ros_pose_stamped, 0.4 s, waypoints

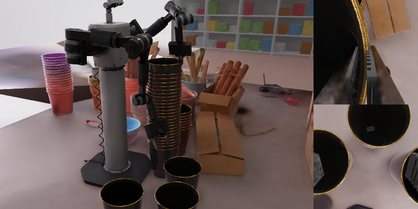R 489 -336 489, 38 -20 -90, -46 -89 0, 80. L 473 91 885, 2 33 -94, 100 -5 0, 7. Camera 953 -1671 1252, -33 88 -34, 94 35 0
right_pose: {position: {x: 0.4892, y: -0.3362, z: 0.4891}, orientation: {x: 0.948, y: -0.231, z: 0.212, w: 0.054}}
right_gripper: {position: 0.0797}
left_pose: {position: {x: 0.4734, y: 0.0912, z: 0.8853}, orientation: {x: -0.713, y: -0.681, z: -0.120, w: 0.115}}
left_gripper: {position: 0.0067}

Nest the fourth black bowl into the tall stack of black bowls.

right_pose: {position: {x: 0.4893, y: -0.3361, z: 0.4891}, orientation: {x: 0.948, y: -0.230, z: 0.211, w: 0.053}}
right_gripper: {position: 0.0800}
left_pose: {position: {x: 0.4707, y: 0.0900, z: 0.8583}, orientation: {x: -0.710, y: -0.684, z: -0.114, w: 0.119}}
left_gripper: {position: 0.0000}
